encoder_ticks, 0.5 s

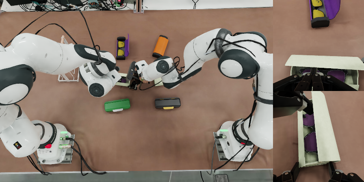R joints 33 47 17 -108 -75 184 44, 342 76 9, 14 50 -85, 96 -27 0, 63. L joints -50 15 3 -143 109 159 -143, 364 182 59, 58 -10 -81, -15 -99 1, 0. Camera -97 36 1024, 35 0 -94, -1 -100 -1
2418,2584,2247,822,1192,4136,2550,63,1482,2220,2085,426,3293,3855,423,0

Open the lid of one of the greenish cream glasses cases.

2418,2584,2246,822,1195,4136,2550,58,1490,2230,2097,451,3247,3868,485,0
